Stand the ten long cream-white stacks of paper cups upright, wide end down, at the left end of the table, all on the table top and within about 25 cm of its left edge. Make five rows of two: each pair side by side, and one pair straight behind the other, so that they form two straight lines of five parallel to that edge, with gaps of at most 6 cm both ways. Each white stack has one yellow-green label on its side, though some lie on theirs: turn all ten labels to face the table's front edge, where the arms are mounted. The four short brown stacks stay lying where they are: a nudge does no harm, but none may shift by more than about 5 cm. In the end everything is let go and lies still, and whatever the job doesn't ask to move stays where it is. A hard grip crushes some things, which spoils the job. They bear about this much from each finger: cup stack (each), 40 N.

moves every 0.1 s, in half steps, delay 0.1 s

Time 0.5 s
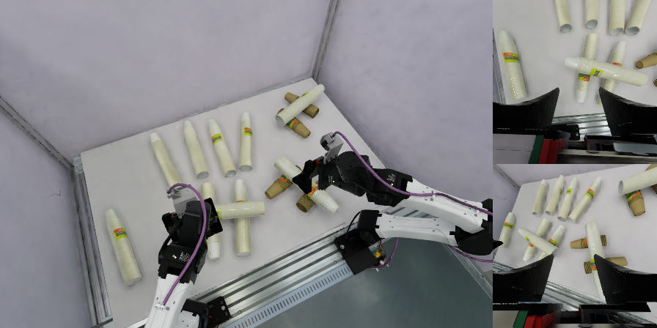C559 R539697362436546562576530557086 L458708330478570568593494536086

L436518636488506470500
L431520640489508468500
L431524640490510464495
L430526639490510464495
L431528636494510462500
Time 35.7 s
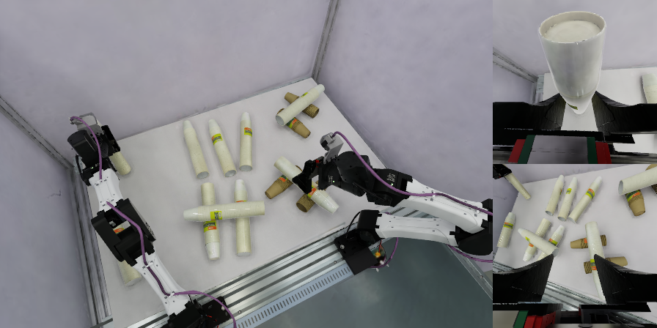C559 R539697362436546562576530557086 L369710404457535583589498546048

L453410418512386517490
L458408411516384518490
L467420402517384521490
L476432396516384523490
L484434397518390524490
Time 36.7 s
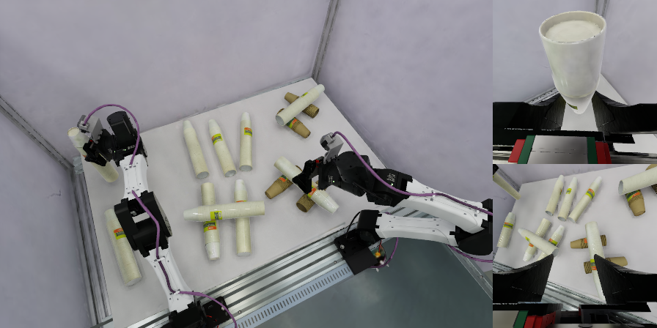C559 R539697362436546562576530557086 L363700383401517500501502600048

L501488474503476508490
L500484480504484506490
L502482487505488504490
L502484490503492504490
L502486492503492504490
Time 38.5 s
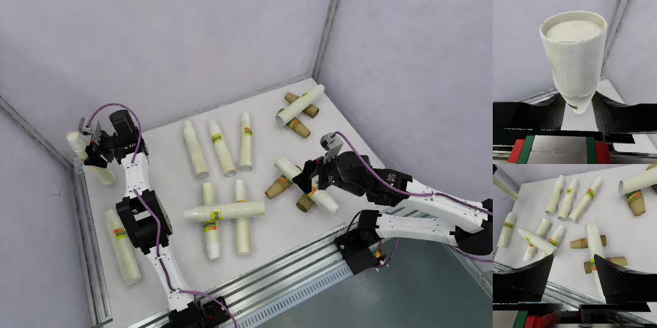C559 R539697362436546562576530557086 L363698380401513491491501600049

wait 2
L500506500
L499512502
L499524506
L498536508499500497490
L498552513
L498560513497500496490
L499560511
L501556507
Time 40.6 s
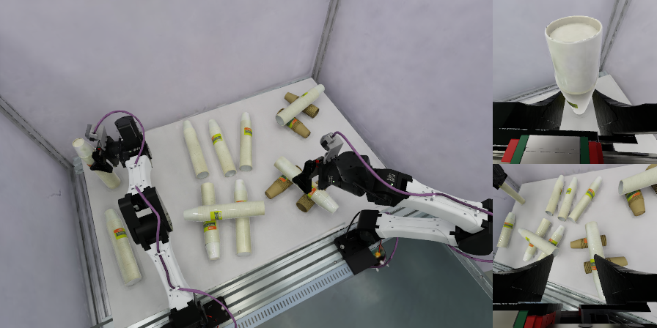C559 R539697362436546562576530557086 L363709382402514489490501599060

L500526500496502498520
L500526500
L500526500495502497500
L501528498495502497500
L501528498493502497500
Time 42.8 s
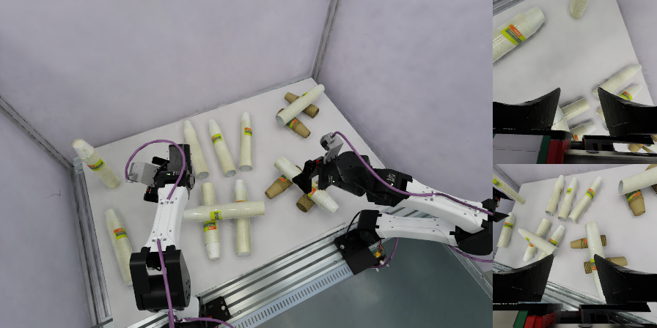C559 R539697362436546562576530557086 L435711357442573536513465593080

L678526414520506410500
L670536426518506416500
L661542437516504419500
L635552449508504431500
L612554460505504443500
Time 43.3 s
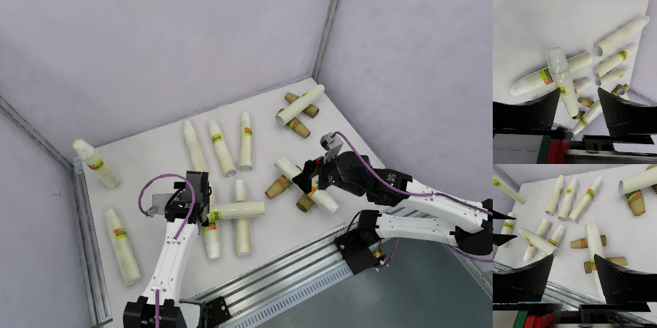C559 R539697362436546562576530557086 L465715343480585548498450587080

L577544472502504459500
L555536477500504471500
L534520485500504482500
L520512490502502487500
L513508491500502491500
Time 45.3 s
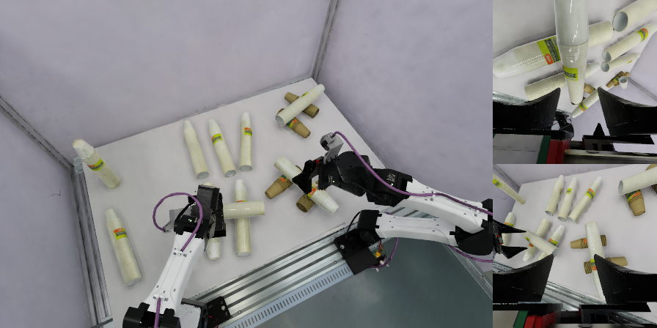C559 R539697362436546562576530557086 L475721340494587550490450586080

L504508491
L504508491
L504508491
L503508493
L503504495
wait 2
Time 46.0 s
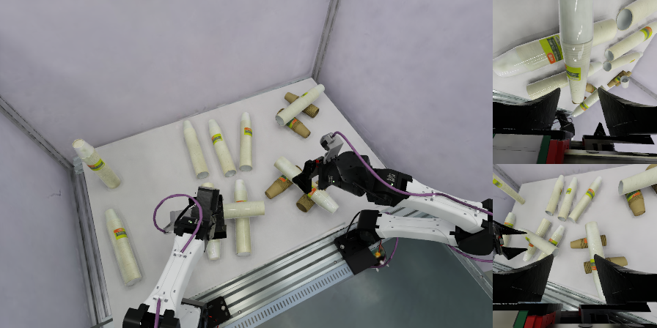C559 R539697362436546562576530557086 L475722339496587549490451587080

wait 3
L498512513
L501522527504500502500
L498542537
L497560543
L492570536496500503500
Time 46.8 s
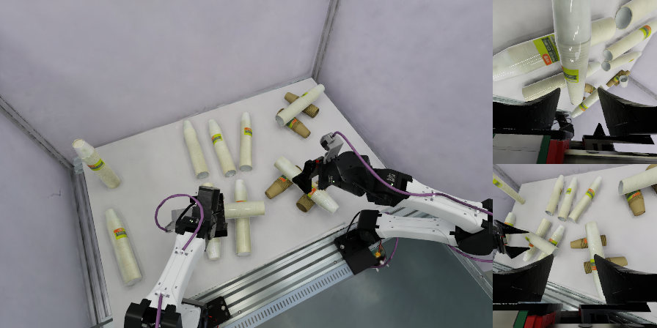C559 R539697362436546562576530557086 L476726342496587550490450586080

L490566531494500504500
L490550522
L491538514495500502500
L491532509496500503486
L491532509496500503486
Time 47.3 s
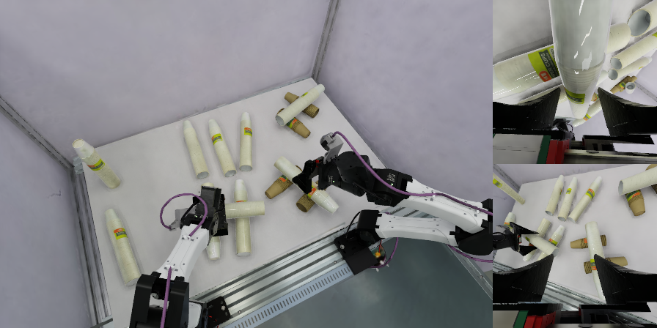C559 R539697362436546562576530557086 L475734345496588548490452587077

L493534506496500503472
L492530503496500503481
L492522503496500503471
L491522496494500504482
L491520496494500504485
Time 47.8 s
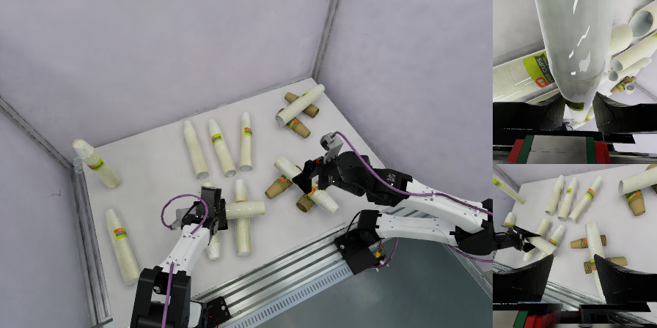C559 R539697362436546562576530557086 L475736347496587549490451587047

L491520496494500504487
L491520496494500504487
L491520496494500504487
L491520496494500504490
L491520496494500504490
L492494494495500502490
L491470491
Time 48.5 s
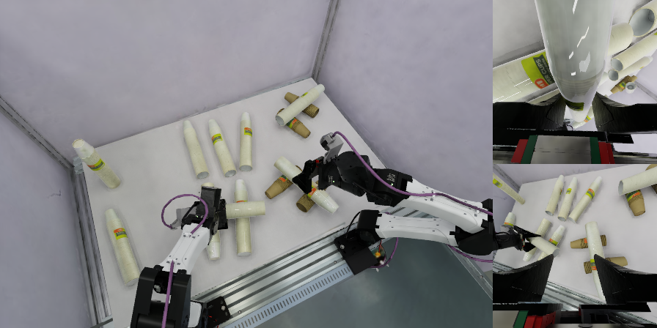C559 R539697362436546562576530557086 L476737347497587549491451587046

L485450489496498509490
L483432485496500514490
L446396516512496526490
L412364551529492538490
L375358582536488550490
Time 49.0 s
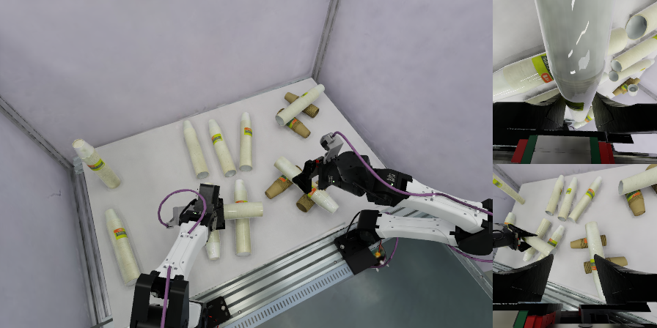C559 R539697362436546562576530557086 L470729347489587548494452587046

L352368594536484559490
L343380589530484567490
L338386589528486573490
L333384591521486581490
L328374593521486587490
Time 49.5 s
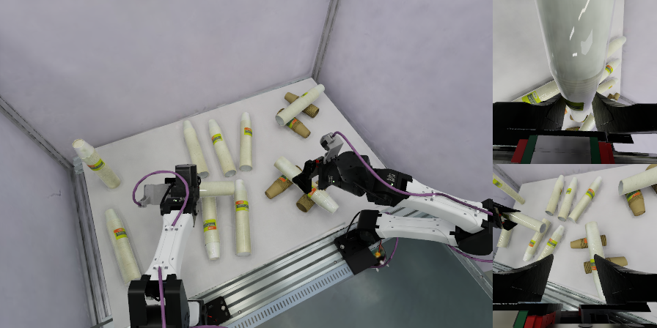C559 R539697362436546562577530557086 L443714361457571556507441581046

L324376592510484596490
L322380586501482600490
L328396578488478600490
L335406568482474600490
L347414561475468594490
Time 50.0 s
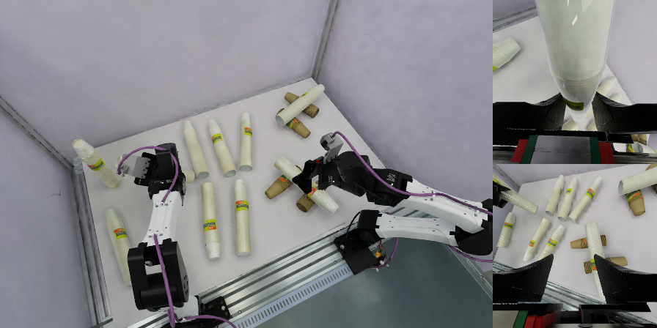C559 R539697362436546562576530557086 L412707376423543547531460586046

L354416555472462591490
L371420552474458578490
L386424545478458569490
L410428535488462554490
L430432527496468542490
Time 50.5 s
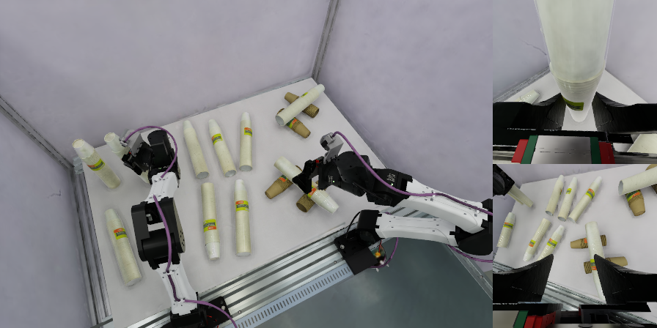C559 R539697362436546562576530557086 L389710387404513526526499597046

L456432519504476529490
L473432516513484519490
L487432509516490512490
L492438507518494509490
L495444506517496506490
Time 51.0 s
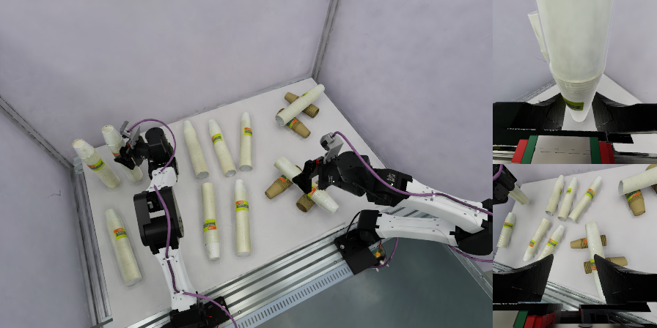C559 R539697362436546562577530557086 L384708389402503517517507598046

L497450507517496506490
L496452509516498503490
L496452509518498504490
L498454510516498503490
L498456510516498503490
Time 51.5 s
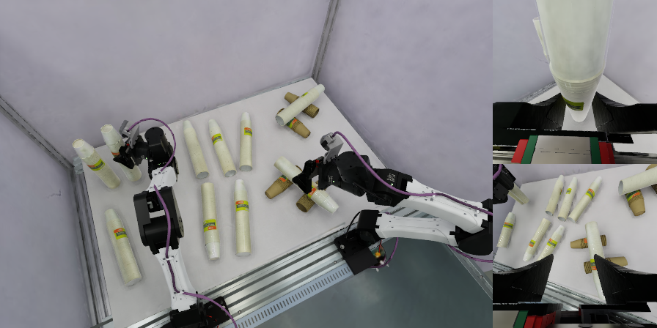C559 R539697362436546562577530557086 L384707389401502516516507598046

L498456510516498503490
L498456510516500503490
L498458510516500503490
L498458510516500503490
L498458510516500503490
L498458510516500503490
L498458510516500503490
L498460510514500502490
L498466508513500502490
L498478504508500502490
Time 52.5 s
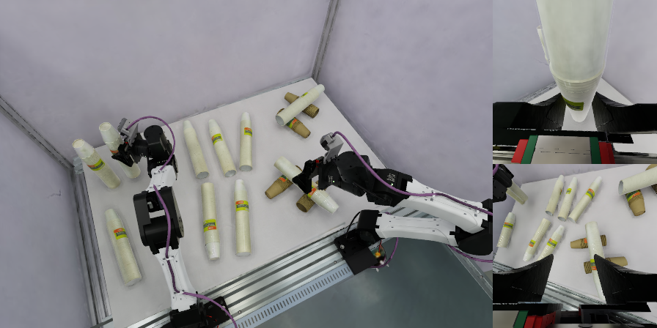C559 R539697362436546562577530557086 L383703390401501516516502599046

L500488500
L500490500
L500490500
L500492500
L500492500
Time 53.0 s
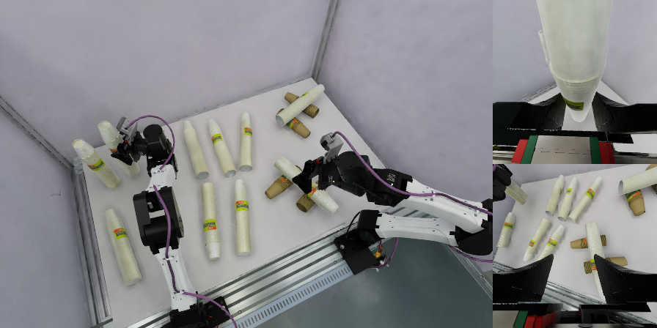C559 R539697362436546562577530557086 L383702390401500516516501599046

L500492500
L500492500
L499502502
L496512503
L493524506501500498490
L489540508
L489556510
L489566510
L491566509497502496490
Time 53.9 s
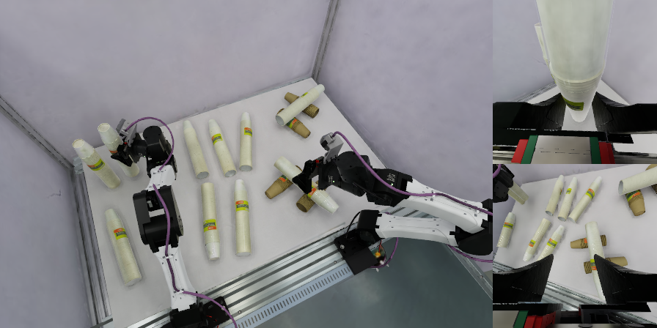C559 R539697362436546562577530557086 L381708391401501515515502599046

L495562506
L497550505
L501544503501502498490
L504536502498504499514
L504532502498504499508
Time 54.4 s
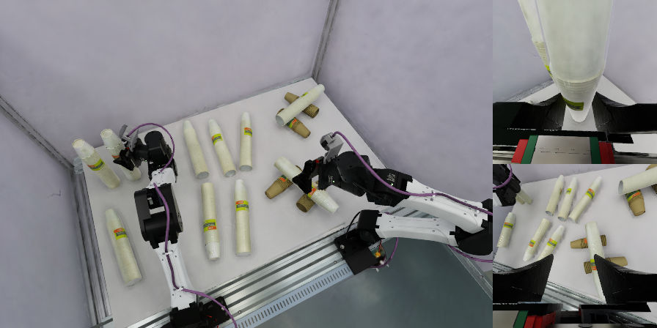C559 R539697362436546562577530557086 L380714391401501514514501599047

L504528500496504498506
L503532499495504497500
L503536499491504496500
L504536500491504496500
L504536500491504496500
L504536500490504498527
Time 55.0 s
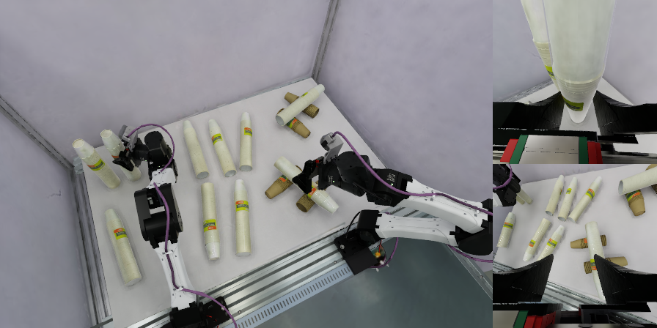C559 R539697362436546562577530557086 L380713391401500514514498599054

L503536499490504498527
L505536498490504498520
L504536500490504498500
L505538498488504497500
L504538497488504497500
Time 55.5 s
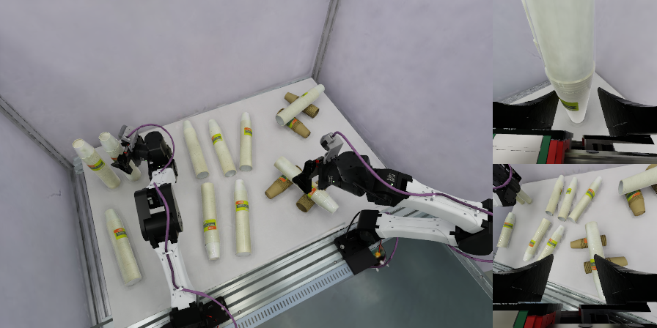C559 R539697362436546562577530557086 L380712391401500514514497599080

L505540498488504497500
L515524496493502497500
L526508497496502498500
L545510490
L561510483496498498500
L593532471476506491500
L621542464459516485500
L612538440440522478500
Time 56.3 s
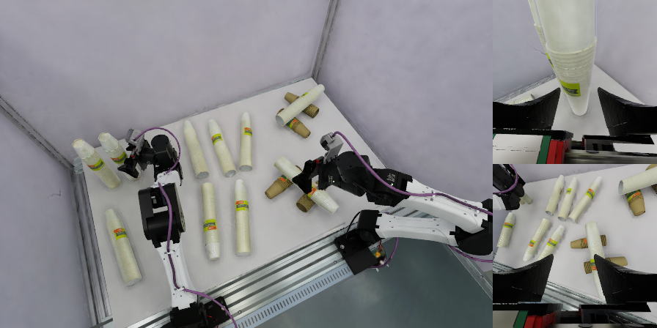C559 R539697362436546562577530557086 L389719389401504516516505599080

L588532418430522476500
L547536392423516470500
L520548373417514465500
L508564356410514457500
L503574340404514450500
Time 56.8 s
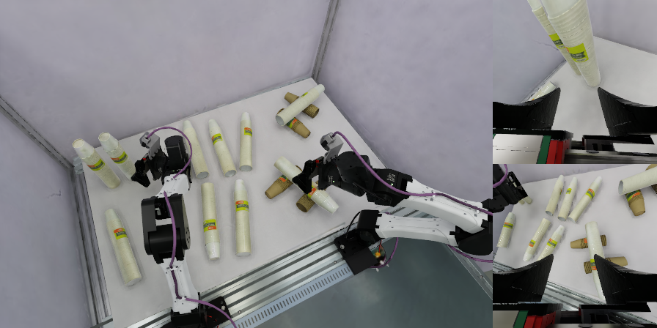C559 R539697362436546562577530557086 L400721375406525522530537588080

L504568334404512441500
L507556331406512436500
L516548326410512429500
L520534326416512425500
L522528331423508424500
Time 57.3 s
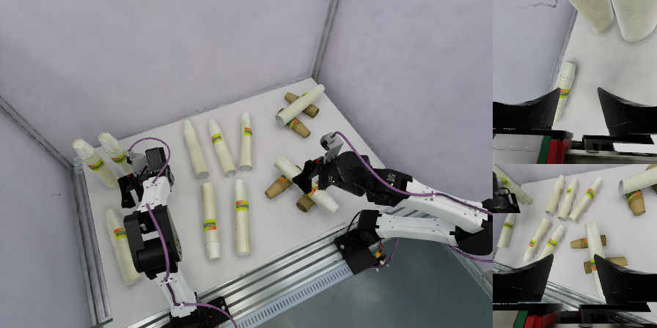C559 R539697362436546562577530557086 L396731349422563504551559562080

L524526337428506424500
L524518361439504432500
L523512381450502441500
L522510411463502456500
L521510432471502468500
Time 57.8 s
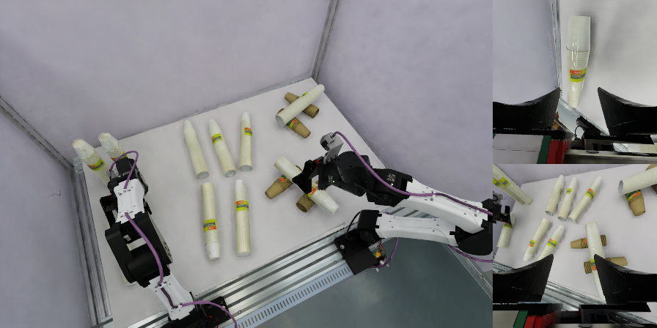C559 R539697362436546562577530557086 L394732329448584484569553549080

L522510453475504477500
L523508465479504483500
L520508472482504487500
L520510472484504488500
L519510474484504488500
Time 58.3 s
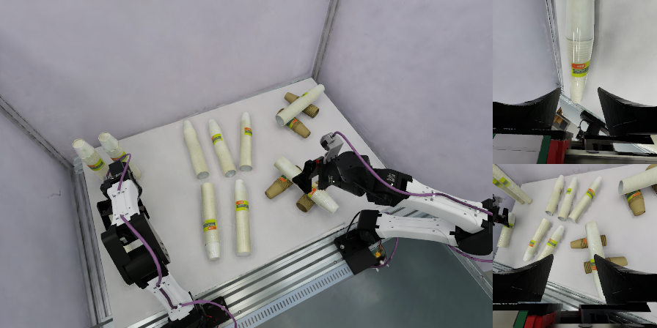C559 R539697362436546562577530557086 L395732326452586481573551547080

L517510473483502490500
L517510473483502490500
L517510473485502490500
L517510473485502490500
L517510473485502490500
L517510473485502490500
L517510473485502490500
L517510473485502490500
L516510475485502490500
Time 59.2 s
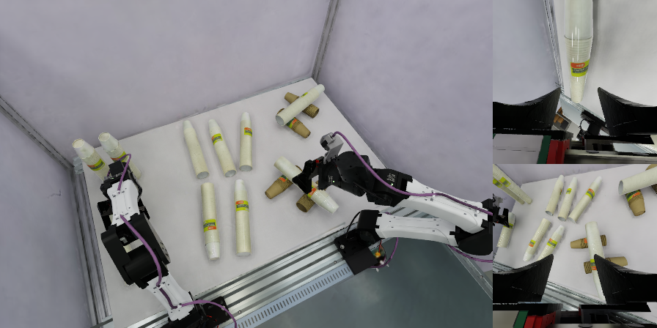C559 R539697362436546562577530557086 L396732325453586480574550545080

L512510479488502492500
L510510485491500496500
L507506490495500497500
L504506491
L504506491
L503506493
L503506493
L503506493
L503506493
L503506493
L503506493
L503504493
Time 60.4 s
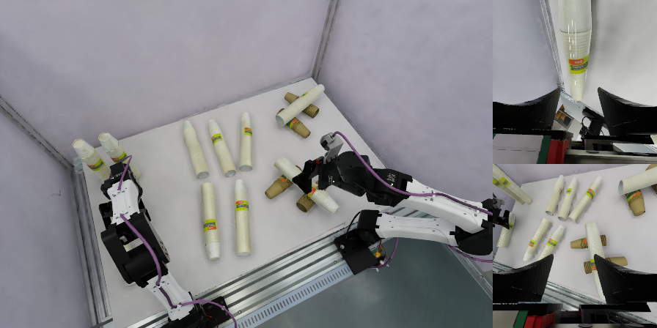C559 R539697362436546562577530557086 L397733324455587477575550543080

L503502495
L503502495
R499512497495492491500 L495516497498502499500
R496526494492484483500 L486528498500504500500
R501552503484474468500 L478548485
R509568509479466455500 L474560476496502498500
R522584528471464444500 L477552478498500499500
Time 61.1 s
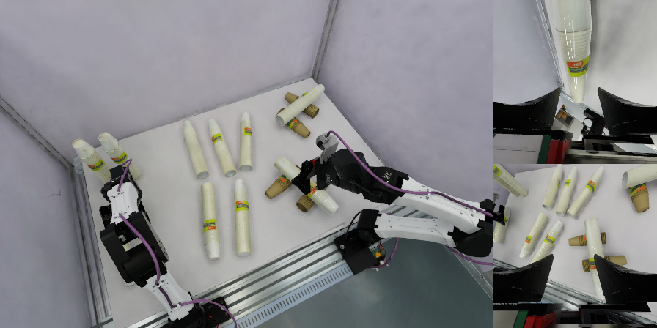C559 R539704364439557556577525558086 L395738320457587475576550541080

R529592536466460442500 L482540487498500499500
R529586536464462450500 L486530496
R528574531464466459500 L487526500
R517546515473472474494 L485530499504500502486
R508518511484478486494 L484532497504500502486
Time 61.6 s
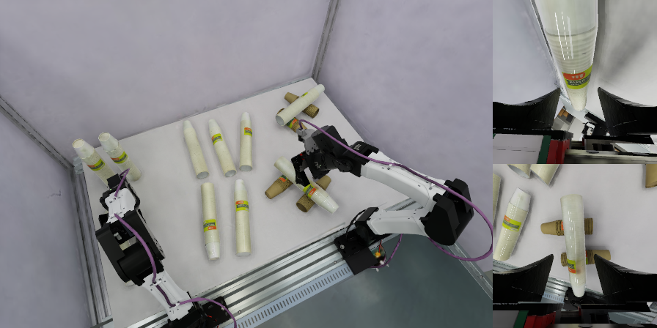C559 R546722373459585532577514562085 L393744318458587473577550540077

R502502501492484494500 L487532500504500502472
R500496496495488497500 L490528502504502502481
R499494493496490500500 L495520506504502502471
R499494493497492501500 L500518509506502501482
R501494494497494501500 L502518510507500499484
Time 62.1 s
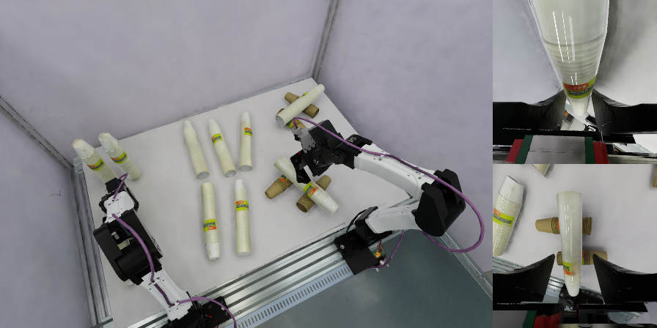C559 R546723374459587528575514565081 L391747316457586472576551540049

R501494494497494501500 L500518509506500501485
R501494494497494501500 L500518509506500501485
R501494494497494501500 L500518509506500501485
R501494494 L500518509506500501490
R501494494 L500518509506500501490
R501494494 L501494512508500502490
R502494496 L500470513510500502490
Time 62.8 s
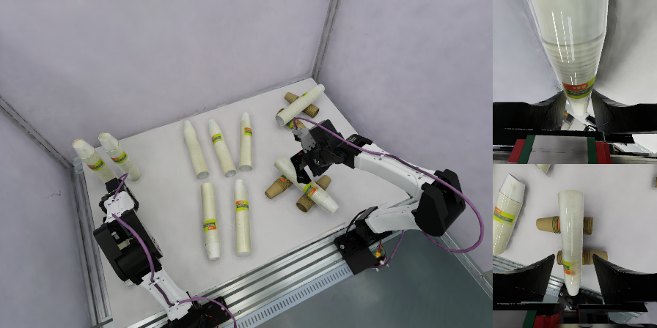C559 R547723374458587527573515566081 L391747316457586472576551540048

R501496498 L505454527515502501490
L508440539521504499490
L494412568549504503490
L478386589575502509490
L468366604597504510490
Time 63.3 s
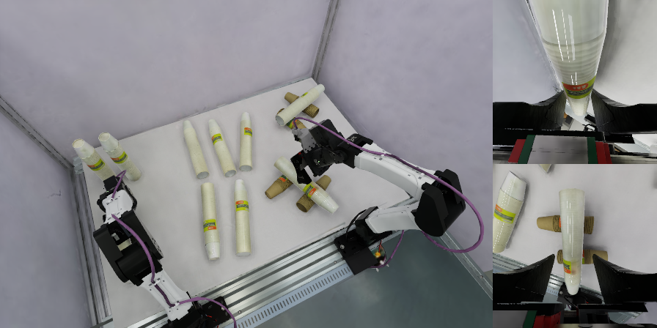C559 R547723373458587526573515567081 L392742321461590482578543544048

L460360614609508514490
L457362615611514513490
L461368614611522513490
L467368617610532515490
L468356620613538518490
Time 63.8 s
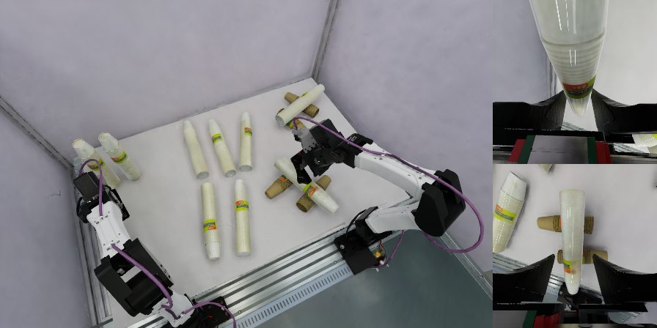C559 R547723373458587526573515567081 L386723335458584534578514560048

L470346621614544525490
L473336618615550532490
L476354611609556536490
L481372602602558537490
L488384592593558542490
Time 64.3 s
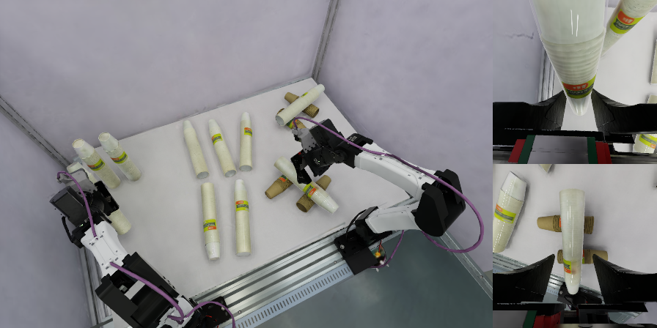C559 R547723373458587526573515567081 L381711349466551579589490544048

L493396585588558544490
L498422579575556542490
L501438569567552541490
L499444557555542539490
L500446547547534536490
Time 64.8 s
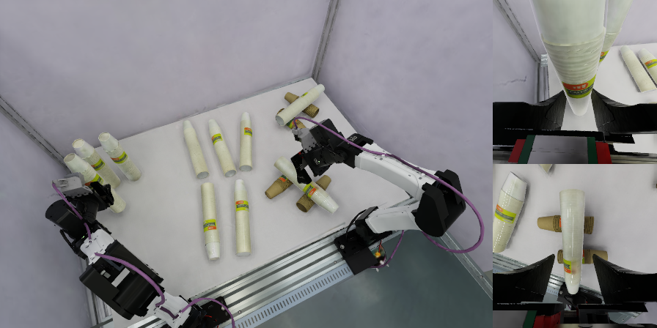C559 R547723373458587526573515567081 L378710361485517597598489517048

L502448532535526530490
L501450525528518524490
L501442516523512522490
L498436513521508521490
L498436510517508519490
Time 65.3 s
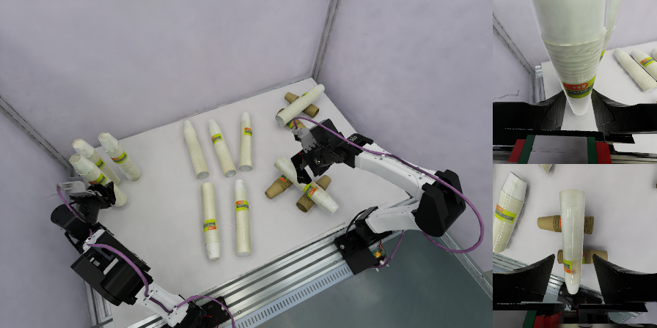C559 R547723373458587526573515567081 L378713364492508599599492508048

L498440510516506517490
L498442508516506517490
L497442507516506517490
L496442509516506517490
L497444507515506516490
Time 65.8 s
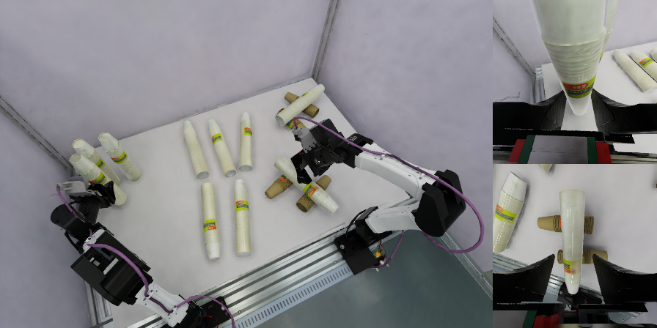C559 R547723373458587526573515567081 L378712364493507600599493507048

L496446509515504516490
L496446509515504516490
L496446509515504516490
L496446509515504516490
L496446509515504516490
L497450507513504515490
L497458505512504512490
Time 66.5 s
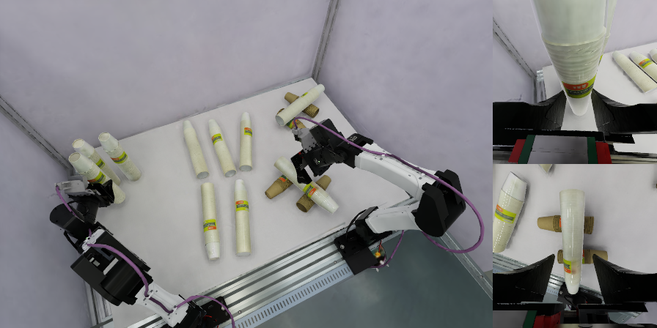C559 R547723373458587526573515567081 L378709365494504600600496506048

L499472502507502508490
L500480500506502507490
L500484500505500504490
L500484500
L498486499
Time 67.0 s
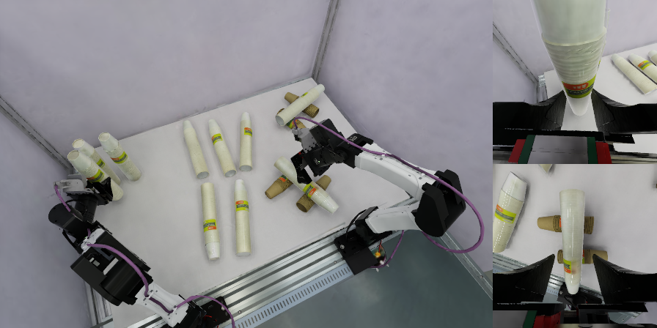C559 R547723373458587526573515567081 L378707365495501600600498505048

L498488499
L498488499
L498488499
L498488499
L498488499
R491510505 L497506501499500502490
R481520508504500502500 L496522503
R473540511 L496534505496500500490
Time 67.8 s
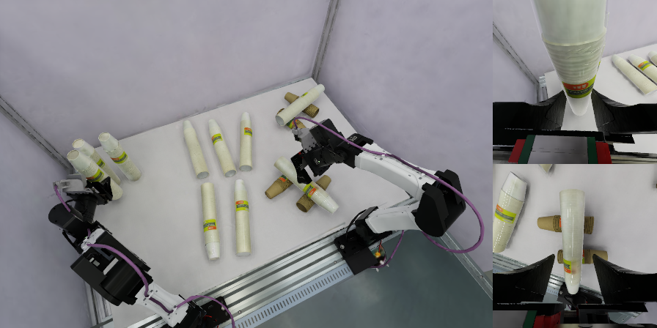C559 R546723374458587526573515567081 L378706365495501600600498505048

R466562515 L495542506
R475582506499502497500 L496550509495500502490
R486592496494502495500 L496552509496500505490
R495574491494504495500 L497554512495502506490
R497556492495504496500 L497554512495502506490
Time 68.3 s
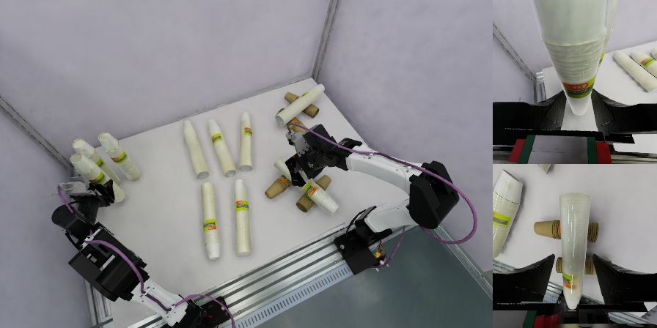C559 R543733375457587525572516568081 L377714366495503600600496505048

R497546492497504496486 L500554509495502506490
R499548493497504496486 L505552504497502507490
R502548492497504496472 L507542503497502505490
R504544491496504494480 L510546502
R504534491498504495470 L511546501494500499514
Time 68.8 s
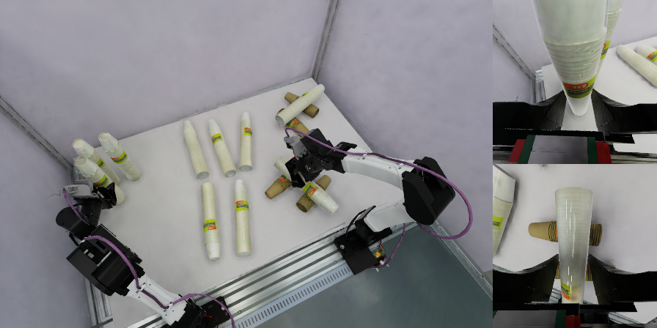C559 R542737375457587525572516568052 L376719367496502600600500504048

R504530491497504496480 L512544499492500498506
R502530490497504496482 L510544498491498496500
R505530489495504496483 L510542498491498496500
R505530489495504496483 L512540499492498494500
R505530489496502494483 L510540498492500494500
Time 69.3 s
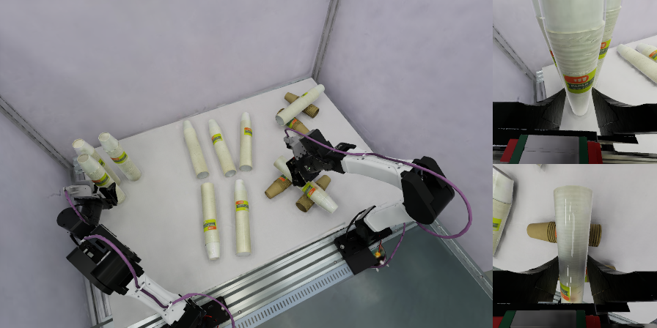C559 R542737375457587526572515568050 L376719367496502600600501504054

R505530489496504494490 L511540496492500494500
R505530489496504494490 L511542496492498494527
R506528487495502496490 L512540499492498494527
R506528487495502496490 L512540499492500494520
R506528487495502496490 L512540497492500494500
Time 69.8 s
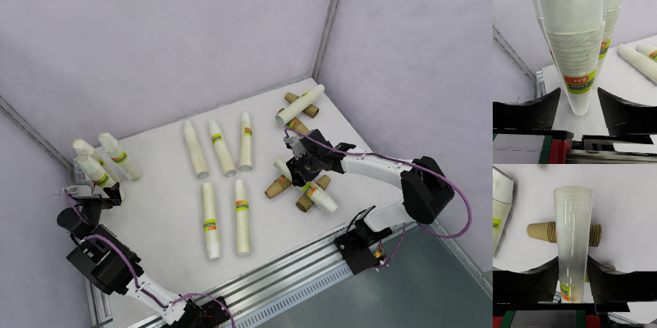C559 R542737375457587526572515568050 L376719367496502600600501504080

R506528487496502494490 L511540496492498494500
R506528487496502494490 L512540499492500494500
R508528488496504494490 L512540499492500494500
R508506488497502496490 L511526490495500497500
R508482488 L510512483496500500500
R511464481493506497490 L515512467496502500500
R513448477490508498490 L519512449496504500500
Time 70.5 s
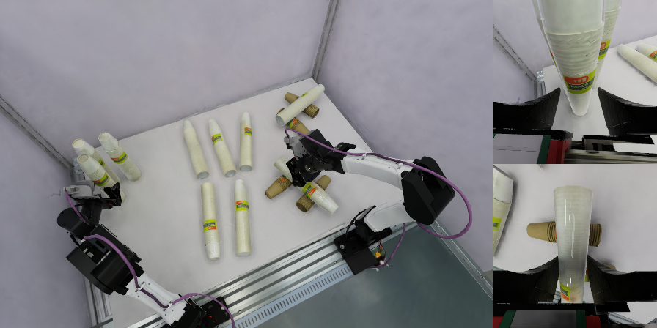C559 R543736374458587525572515568050 L376720366496502600600501504080

R459438479481504502490 L526508422495502511500
R411440478471498504490 L530496404495502524500
R362452474463494507490 L580480410494508541500
R340472464456490508490 L626470425492514554500
R342482456453492506490 L667470451491522562500
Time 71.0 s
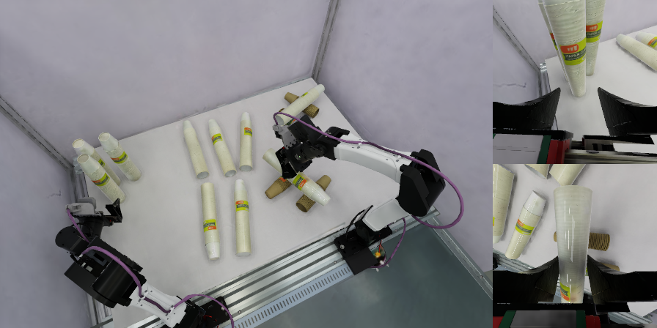C559 R525722374453587514568525569050 L383720349495505600599512505080

R342480454453494506490 L683472469491528566500
R341476453453496506490 L685486483489530566500
R341476452455496507490 L683504483488528563500
R345476449456496508490 L673514480488524563500
R350478447460496510490 L667522479488522563500
